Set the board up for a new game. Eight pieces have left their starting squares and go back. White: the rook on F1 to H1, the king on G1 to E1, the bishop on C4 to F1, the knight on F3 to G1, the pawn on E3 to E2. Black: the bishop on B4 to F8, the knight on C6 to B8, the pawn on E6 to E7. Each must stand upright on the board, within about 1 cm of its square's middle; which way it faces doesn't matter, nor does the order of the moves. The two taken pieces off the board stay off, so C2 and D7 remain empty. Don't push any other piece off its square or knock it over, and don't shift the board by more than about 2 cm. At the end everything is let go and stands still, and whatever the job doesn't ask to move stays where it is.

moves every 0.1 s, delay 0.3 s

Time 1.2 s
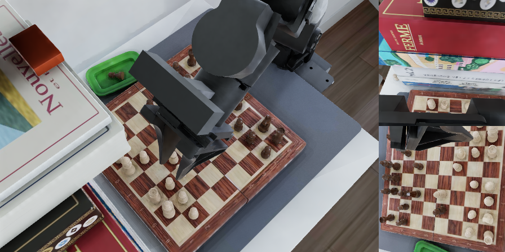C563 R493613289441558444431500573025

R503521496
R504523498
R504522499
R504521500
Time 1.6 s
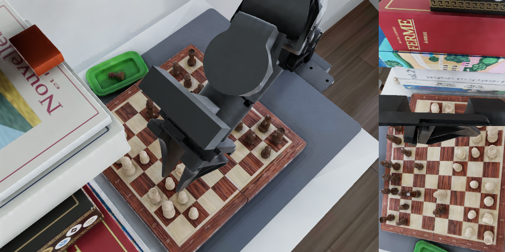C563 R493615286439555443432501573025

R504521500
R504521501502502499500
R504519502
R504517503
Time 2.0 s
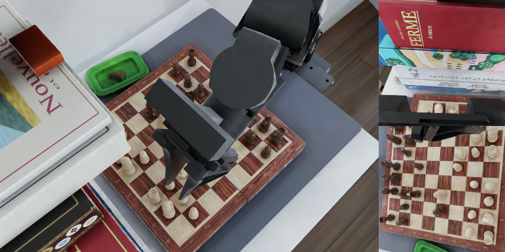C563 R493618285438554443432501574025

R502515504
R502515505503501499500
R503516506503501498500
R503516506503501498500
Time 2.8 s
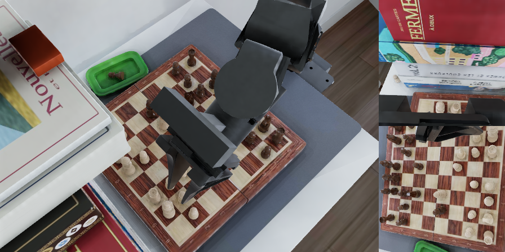C563 R494622285438555444433500574025

hold
R493506494
R485512487
R486511488
R487507489
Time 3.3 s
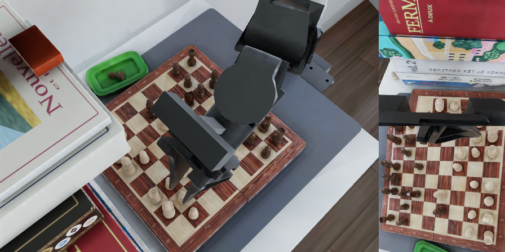C563 R494623285438556445433500575025

R488497488497499502500
R490493487496498502500
R492493490497498502500
R494490492497498502500
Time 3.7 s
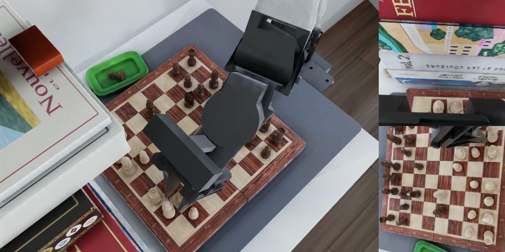C563 R492629284438558447435499576025

R494489492497498502500
R495490493498498502500
R495491494498498501500
R495491494
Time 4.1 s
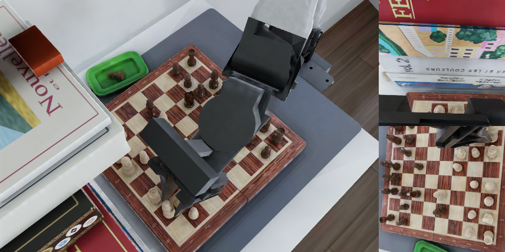C563 R491630283438558447435499576025

R496493495
R499497497499499501485
R501500499500499500485
R501501501501500500494
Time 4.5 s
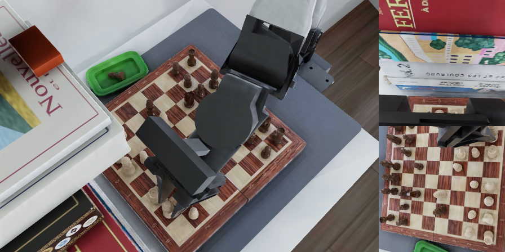C563 R490628281438556445434500575025

R501501501
R501495501
R501488501
R501478502501500499507
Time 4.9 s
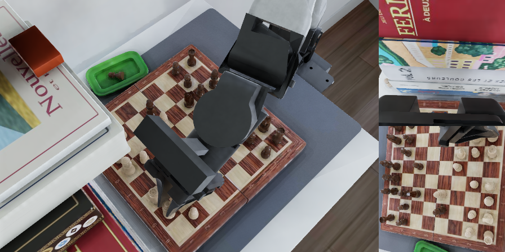C563 R489627281438555444433500575014

R502470503
R503475504
R504485506
R505497508
R505503509503500498500
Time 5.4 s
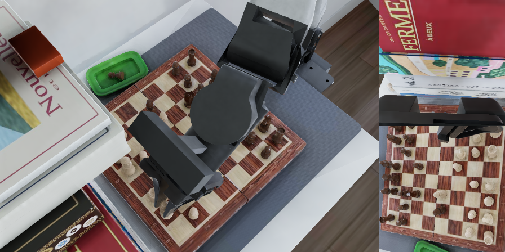C563 R489621279438555444433500575014

R504502507
R504501506
R503499505
R502499504
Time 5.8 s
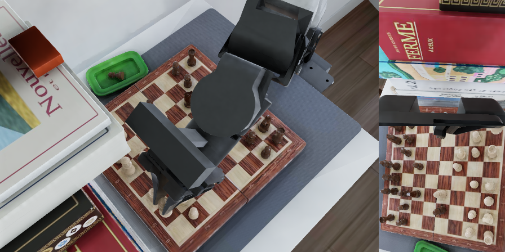C563 R489619280438555444433500575014

R501500502
R501502502
R501504501
R501503501
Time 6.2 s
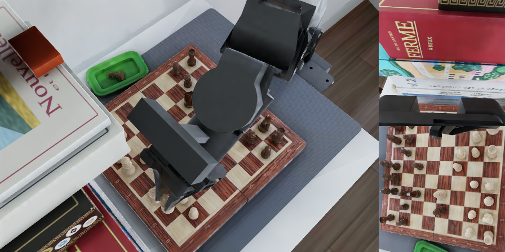C563 R489618281438555444433500575014

R501503501
R501503501
R501503501
hold
hold
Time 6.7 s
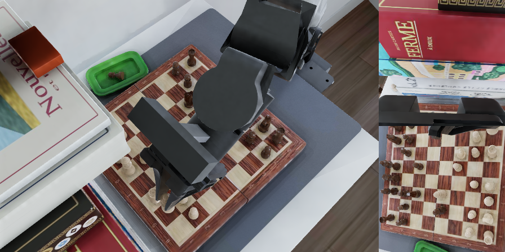C563 R490618281438556445433500575014

hold
hold
hold
hold
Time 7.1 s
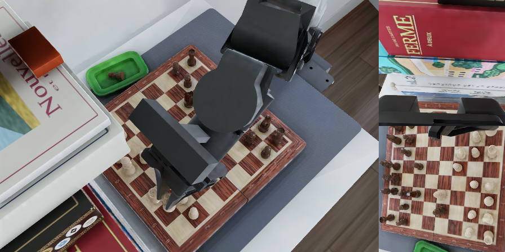C563 R490619281438556445433500575014

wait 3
R494492505
R488484510
R479484521
R472485527
R475488523
R485503514501497501500
R495515505501495500500
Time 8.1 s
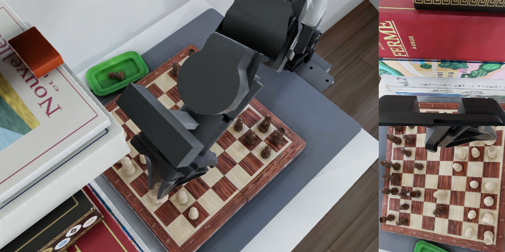C563 R485617286438556446435501576014

R499522501501495500500
R497522501501497501500
R493517500
R493509497
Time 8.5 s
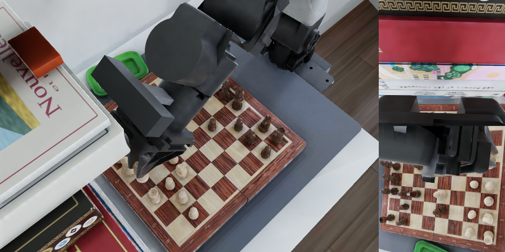C563 R480618292437556446435501576014

R494507497
R494507496
R495510498
R496513499
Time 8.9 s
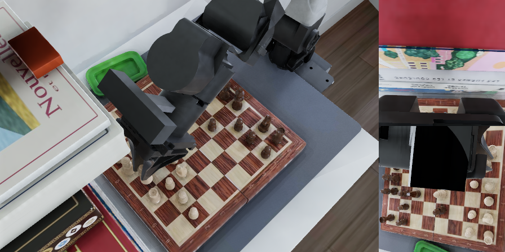C563 R480623293438557446434501575014

R496513499
R496511499
R496508498
R496504498
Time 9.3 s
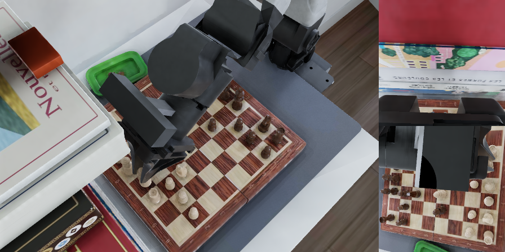C563 R480626293438556445434501575014

R496503498
R496503499
R496504499
R497504500
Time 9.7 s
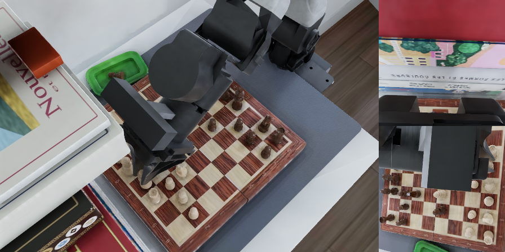C563 R480627292438556445434501575014

R498504500
R499502500
R499502501
R500502501
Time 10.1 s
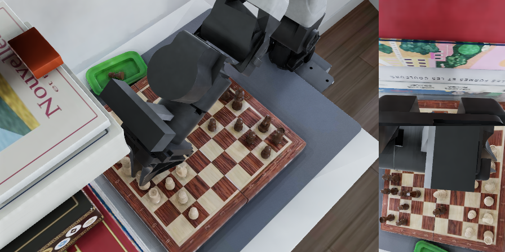C563 R479627292437555445434500575014

R500502501
R500502501
R501502501
R501502501
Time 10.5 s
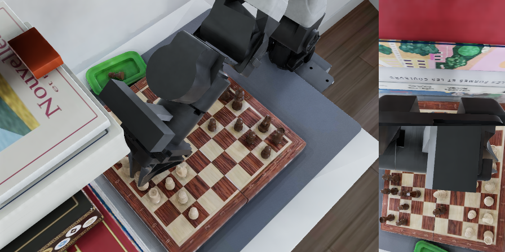C563 R479627292437555444434500575014

R501502501
R501502501
R501502501
R501502501501500499514
R501501501501500499508
R504495503
R505482504499500500494
R510468506498500501505
R514454506497500502500
R515461496496500503500
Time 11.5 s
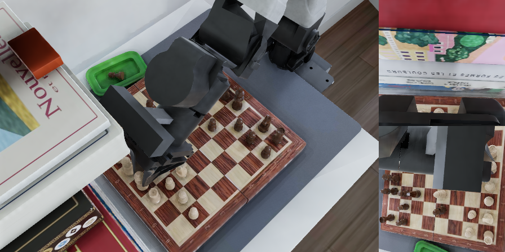C563 R481630294440560447434499575022

R516475489496500502500
R516494487
R511500492
R504501494498504500500
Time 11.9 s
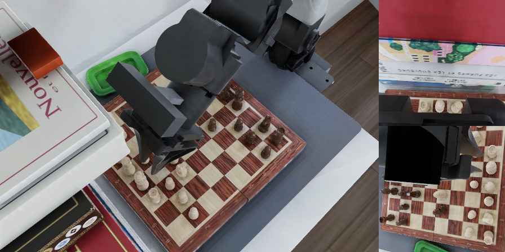C563 R485621294440558445432499573022

R500503495498504500500
R499504495498503501500
R499503494497502501500
R499502493496502502500
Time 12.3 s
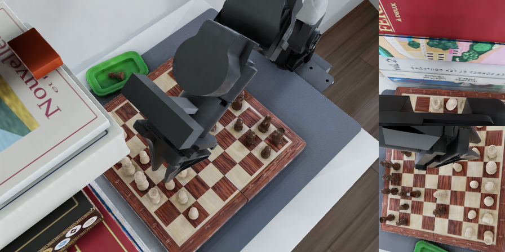C563 R488623292441560446432499573022

R499502492495502502500
R499501492495502502500
R498498493495502503500
R498494493495502503500
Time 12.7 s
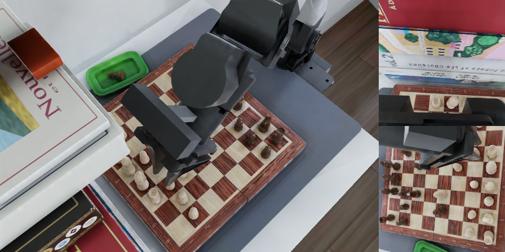C563 R488626292442562448432499574022

R498493494495501503500
R498493494495501503500
R498493494495501503500
R499493495496501502500
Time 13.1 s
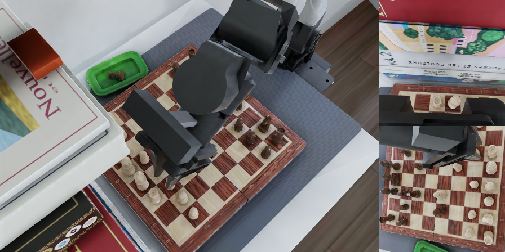C563 R488627292442562448433498574022

R499494497497501502500
R499495498
R499497500
R500498500
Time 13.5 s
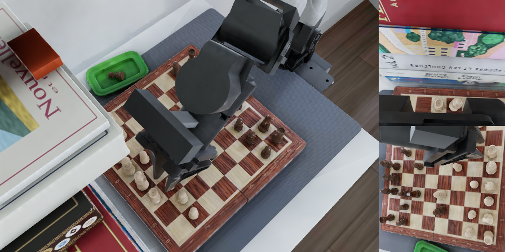C563 R488627291440560447433499574022

R500498501
R501498501
hold
hold
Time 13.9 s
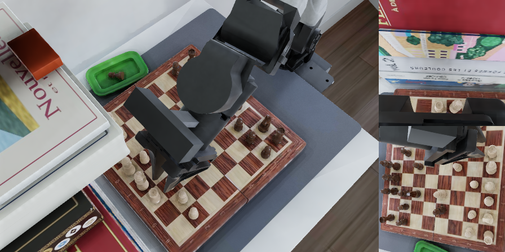C563 R488626290439559447434500575022

R501502501
R501502501
hold
hold
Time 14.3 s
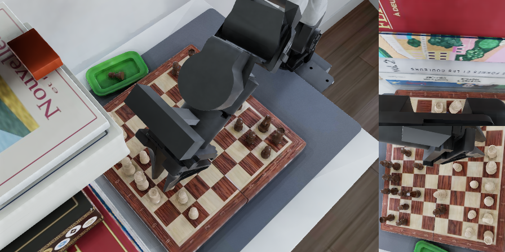C563 R488625290439558446434500575022

hold
R495506495
R490509491
R488511489
R487509489
R487502487497500501500
R488496488496500502500
R489493490496500502500
R491492491496499502500
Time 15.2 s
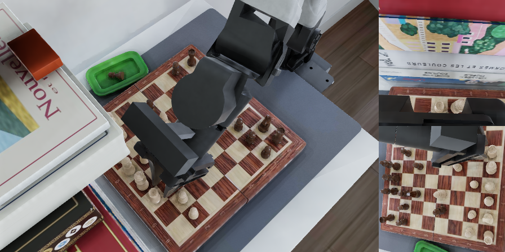C563 R487631289441562448434499575022

R491492492497499502500
R492493492497499501500
R492494493
R493494493
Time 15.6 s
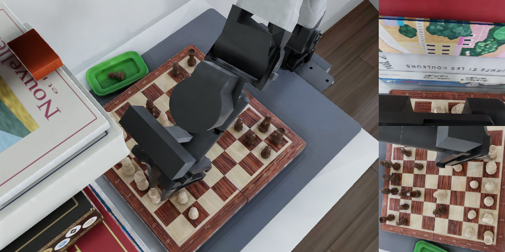C563 R486631288440560448434499575022

R496495494
R499496496499499501487
R500499499500499501487
R500500500
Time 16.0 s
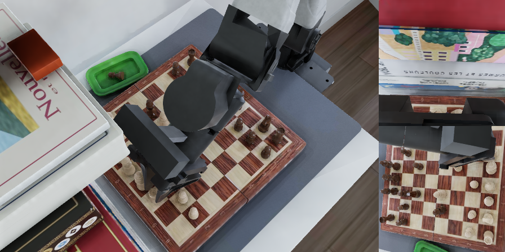C563 R484630287439559447434500575022

hold
R501493500
R501485501
R501486501
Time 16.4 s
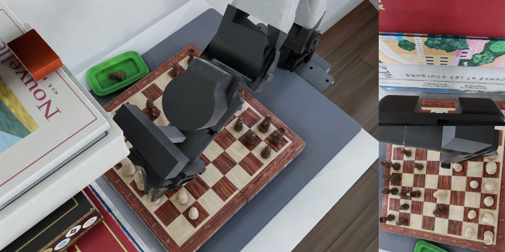C563 R484629287439558446434500575011

R502490503
R504496505
R504499506
R504498505
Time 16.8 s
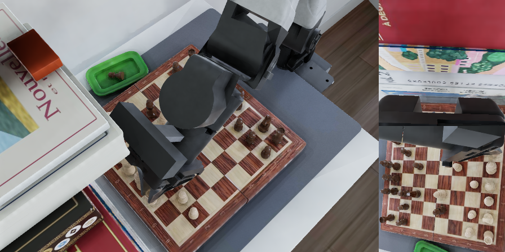C563 R483626285439557445433500575011

R503498504
R502498503
hold
hold
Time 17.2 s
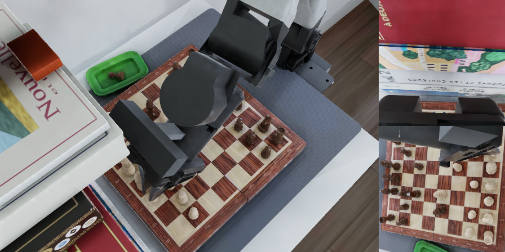C563 R484626286439558446433500575011

hold
hold
hold
R506501493
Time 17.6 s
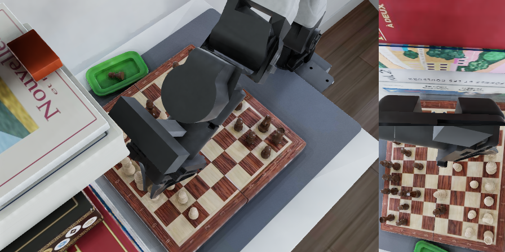C563 R484626287439558446433500575011

R513501486
R518502480
R517504478
R511505482500504499500
R507506486500505499500
R505506489500505499500
R502505492500505499500
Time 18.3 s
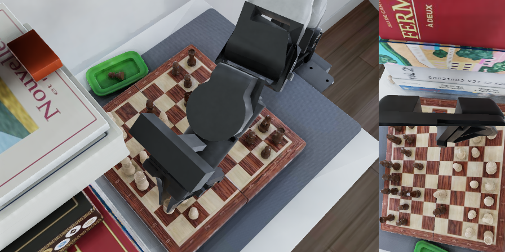C563 R491626280442558443430500572011

R501506493500504500500
R500508494500504500500
R501509494500503500500
R501510493
